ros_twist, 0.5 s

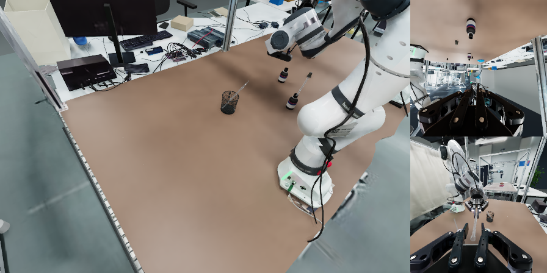R 501 0 364, -33 88 -34, 94 35 0, 36. L 463 99 328, 34 -90 -28, 94 35 0, 9. Camera -57 1143 755, 46 -46 -76, -63 -77 8

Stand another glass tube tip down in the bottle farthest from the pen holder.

right_twist: {linear: {x: -0.004, y: 0.009, z: -0.004}, angular: {x: 0.00, y: 0.00, z: 0.00}}
right_gripper: {position: 0.033}
left_twist: {linear: {x: 0.000, y: 0.000, z: 0.000}, angular: {x: 0.00, y: 0.00, z: 0.00}}
left_gripper: {position: 0.000}
